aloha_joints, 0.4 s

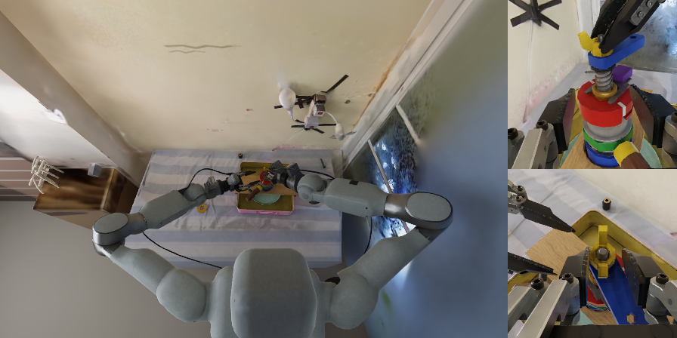R joints 57 44 -102 118 116 -14 21, 521 -24 253, 54 46 -71, 64 -77 -1, 31. L joints -22 -32 87 -99 -73 -22 20, 506 29 222, 38 -89 -25, -92 -39 -3, 46. Camera 36 25 1293, 43 1 -90, 0 -100 -1
[-0.378, -0.554, 1.525, -1.736, -1.269, -0.379, 0.347, 0.46, 0.997, 0.768, -1.772, 2.057, 2.017, -0.240, 0.362, 0.31]

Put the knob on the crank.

[-0.654, -0.481, 1.566, -1.573, -1.043, -0.120, 0.786, 0.46, 1.013, 0.750, -1.774, 2.073, 2.018, -0.252, 0.360, 0.32]
